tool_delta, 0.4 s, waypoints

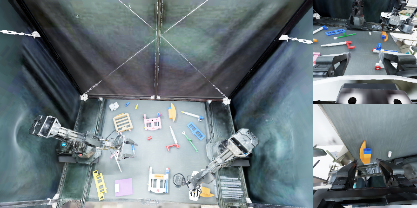R 274 1128 26, 24 97 -8, 26 1 96, 57. L -103 1040 231, 96 27 -10, -7 -12 -99, 62. Camera 1215, 2 88 47, 100 -2 0

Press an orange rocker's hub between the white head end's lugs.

R497504511499499501499 L500500500
